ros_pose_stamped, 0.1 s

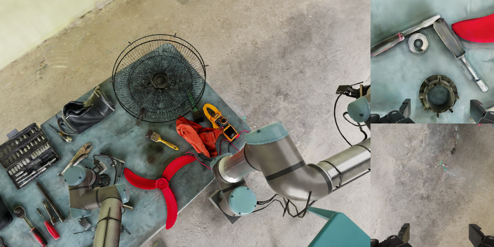R 42 -919 307, 25 -25 -93, 89 45 12, 88. L 497 175 50, 0 2 -100, -100 -4 0, 87. Camera 173 -110 1289, 22 -18 -96, -64 -77 0
right_pose: {position: {x: 0.0423, y: -0.9192, z: 0.3069}, orientation: {x: 0.524, y: 0.832, z: -0.040, w: 0.177}}
right_gripper: {position: 0.0876}
left_pose: {position: {x: 0.4966, y: 0.1746, z: 0.0499}, orientation: {x: -0.723, y: 0.691, z: 0.009, w: 0.007}}
left_gripper: {position: 0.0872}

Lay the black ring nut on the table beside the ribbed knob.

right_pose: {position: {x: 0.0421, y: -0.9192, z: 0.3070}, orientation: {x: 0.524, y: 0.832, z: -0.039, w: 0.177}}
left_pose: {position: {x: 0.4966, y: 0.1741, z: 0.0471}, orientation: {x: -0.711, y: 0.703, z: 0.001, w: 0.001}}
left_gripper: {position: 0.0876}
